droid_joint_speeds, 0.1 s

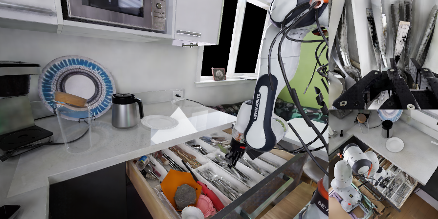R joints 5 21 -21 -162 -22 194 4, 373 -88 -108, 17 -8 -98, -4 99 -9, 26. Camera -33 553 378, 82 -48 -30, -49 -87 4

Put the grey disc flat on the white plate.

[0.00, 0.00, 0.00, 0.00, 0.00, 0.00, 0.00, 0.70]
